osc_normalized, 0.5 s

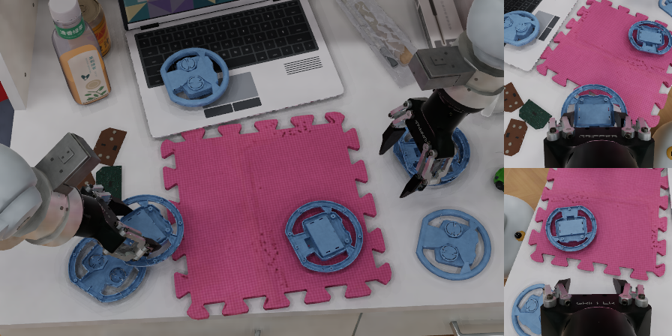R 573 -201 66, -7 33 -94, 98 18 -1, 69. L 537 145 59, 22 -44 -87, -86 -51 4, 64. Camera 86 59 1007, 48 -6 -87, -13 -99 0

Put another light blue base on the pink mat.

[0.108, -0.174, 0.006, -0.075, -0.021, -0.061, -0.46, 0.121, -0.311, 0.001, 0.002, -0.020, -0.102, -0.03]
